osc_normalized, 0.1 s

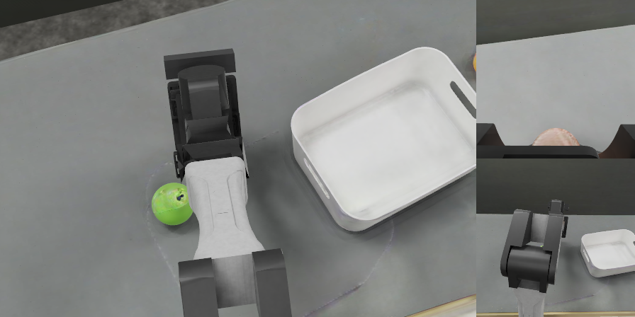R 249 418 62, 38 64 -66, 86 -52 -1, 42. Camera -1 26 968, 26 32 -91, 78 -63 0

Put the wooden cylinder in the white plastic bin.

[0.003, -0.002, 0.091, 0.000, 0.000, 0.000, 1.00]
